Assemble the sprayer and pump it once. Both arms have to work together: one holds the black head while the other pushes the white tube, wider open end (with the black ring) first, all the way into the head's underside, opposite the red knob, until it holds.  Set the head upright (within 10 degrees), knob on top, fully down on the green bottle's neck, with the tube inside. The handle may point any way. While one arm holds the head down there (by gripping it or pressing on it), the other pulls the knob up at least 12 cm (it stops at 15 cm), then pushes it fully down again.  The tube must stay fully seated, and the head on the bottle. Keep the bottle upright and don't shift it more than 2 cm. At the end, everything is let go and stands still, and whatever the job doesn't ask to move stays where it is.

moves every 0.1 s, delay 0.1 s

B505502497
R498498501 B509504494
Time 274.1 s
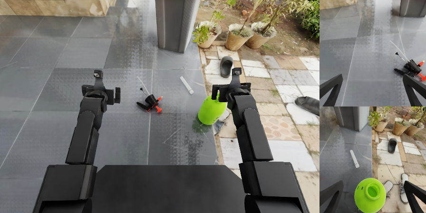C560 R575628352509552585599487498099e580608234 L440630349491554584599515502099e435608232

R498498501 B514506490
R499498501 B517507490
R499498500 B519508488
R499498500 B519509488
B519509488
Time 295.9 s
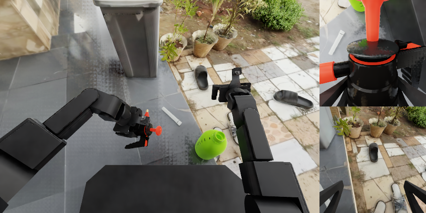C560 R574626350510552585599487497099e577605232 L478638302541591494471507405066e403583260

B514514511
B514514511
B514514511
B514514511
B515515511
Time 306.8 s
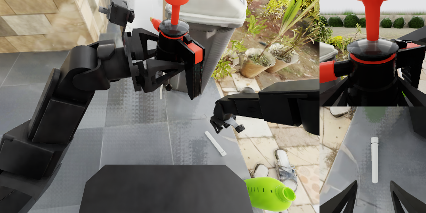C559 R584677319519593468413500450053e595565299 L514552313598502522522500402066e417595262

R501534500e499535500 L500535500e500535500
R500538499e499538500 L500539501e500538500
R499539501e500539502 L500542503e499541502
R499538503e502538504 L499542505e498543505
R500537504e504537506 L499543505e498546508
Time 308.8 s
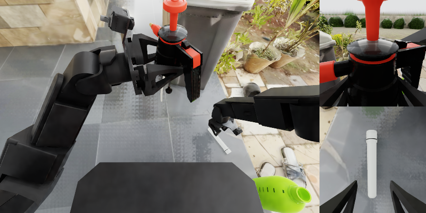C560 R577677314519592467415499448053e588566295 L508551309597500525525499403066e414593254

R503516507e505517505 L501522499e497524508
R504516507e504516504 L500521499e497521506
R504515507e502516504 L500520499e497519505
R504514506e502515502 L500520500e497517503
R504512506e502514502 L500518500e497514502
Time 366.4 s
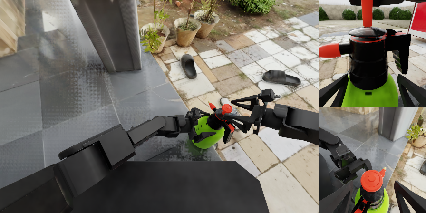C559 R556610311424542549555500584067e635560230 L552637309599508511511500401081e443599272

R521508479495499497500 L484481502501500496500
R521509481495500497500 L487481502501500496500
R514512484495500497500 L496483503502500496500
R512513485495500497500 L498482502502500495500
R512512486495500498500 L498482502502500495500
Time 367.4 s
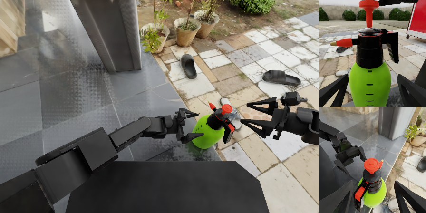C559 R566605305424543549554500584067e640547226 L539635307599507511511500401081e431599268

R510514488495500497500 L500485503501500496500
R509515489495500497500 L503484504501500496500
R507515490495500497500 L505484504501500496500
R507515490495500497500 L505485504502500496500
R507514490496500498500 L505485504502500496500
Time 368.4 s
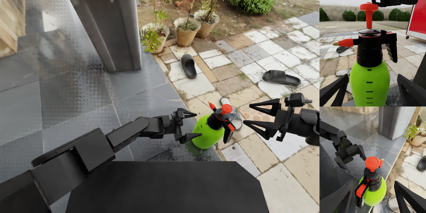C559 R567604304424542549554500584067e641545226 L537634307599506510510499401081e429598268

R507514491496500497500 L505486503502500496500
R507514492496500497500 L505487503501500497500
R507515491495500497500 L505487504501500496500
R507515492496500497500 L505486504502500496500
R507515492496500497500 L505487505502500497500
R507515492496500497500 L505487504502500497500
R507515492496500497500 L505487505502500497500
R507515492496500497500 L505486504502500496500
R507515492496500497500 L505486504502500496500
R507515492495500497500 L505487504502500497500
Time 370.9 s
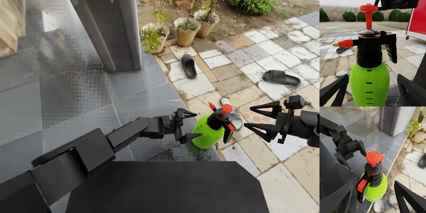C559 R569606302425546548554501584067e641544225 L537634307599506510510499401081e429598268

R500503498 L505487504501500497500
R500503498 L505487504501500497500
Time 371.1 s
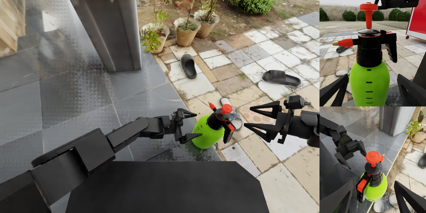C559 R569607302425546548554501584067e641544225 L537634307599506510510499401081e429598268

done
